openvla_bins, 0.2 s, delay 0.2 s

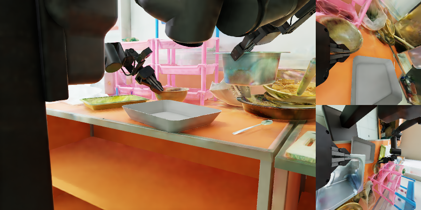R 229 -147 735, -43 47 77, 77 -25 58, 4. L 6 -69 1172, 68 72 -10, -62 51 -60, 6. Camera 240, 0 -98 -19

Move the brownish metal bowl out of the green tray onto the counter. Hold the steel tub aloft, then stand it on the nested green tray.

128 128 128 128 128 128 0 128 128 128 128 129 129 43
